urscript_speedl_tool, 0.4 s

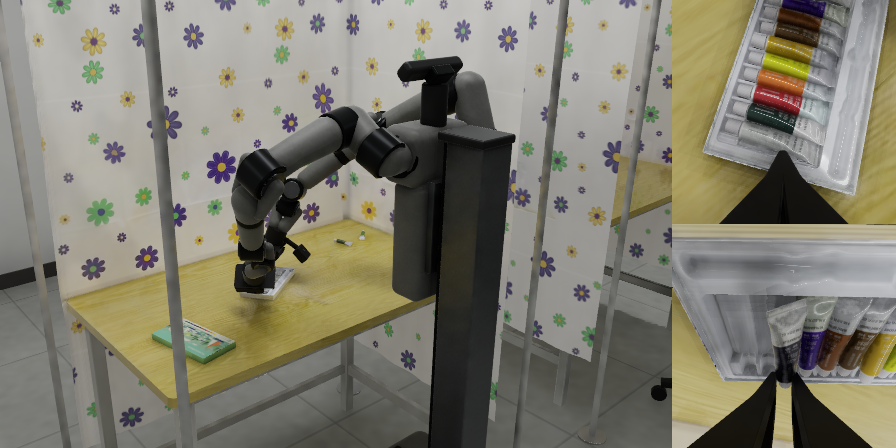R -204 792 1814, -34 93 10, -25 1 -97, 9. L -207 798 1673, -1 76 65, 100 2 0, 0. Camera 823, 0 34 94, 100 0 0

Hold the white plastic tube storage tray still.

speedl(in_tool([0.001, -0.003, -0.002, 0.02, 0.00, -0.02]), a=5) # right
rq_move(186) # right
speedl(in_tool([0.000, 0.000, 0.000, 0.00, 0.00, 0.00]), a=5) # left
rq_move(255) # left
